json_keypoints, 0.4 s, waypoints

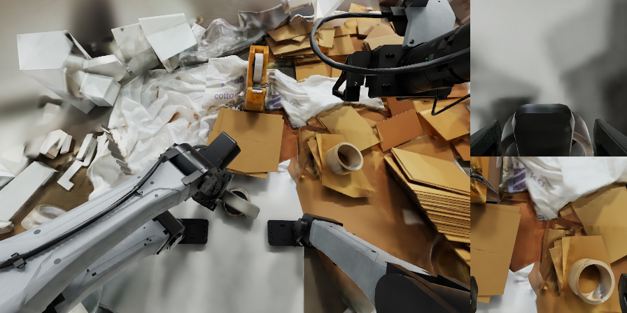R 276 -228 312, 46 1 -89, 3 -100 0, 98. L 117 61 50, -6 -13 -99, 89 -46 1, 64. Camera 54 6 561, 32 1 -95, 2 -100 -1
{"right": {"points": [220.8, -229.9, 418.3, 274.6, -169.2, 312.0, 277.8, -287.3, 311.8]}, "left": {"points": [123.8, 76.3, 169.3, 153.9, 42.0, 50.7, 79.4, 80.5, 50.2]}}

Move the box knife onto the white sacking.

{"left": {"points": [123.4, 74.7, 162.2, 152.3, 42.8, 42.7, 78.1, 80.5, 43.7]}}
